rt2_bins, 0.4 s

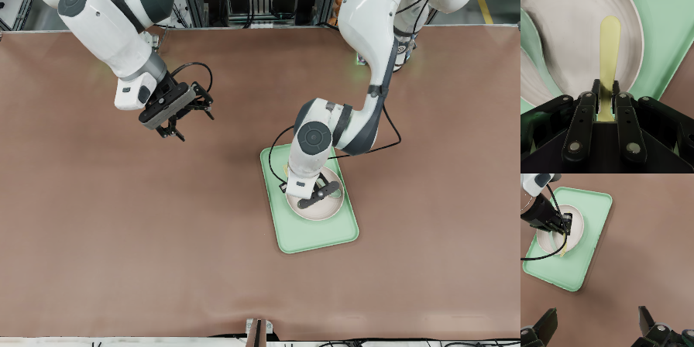R 480 -147 307, 17 37 -92, 53 -82 -23, 86. L 566 129 76, 0 1 -100, 50 -86 -1, 13. Camera 828 27 937, -34 -2 -94, 0 100 -2

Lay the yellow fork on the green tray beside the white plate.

0 128 128 128 128 128 128 0 104 97 128 128 128 71 254
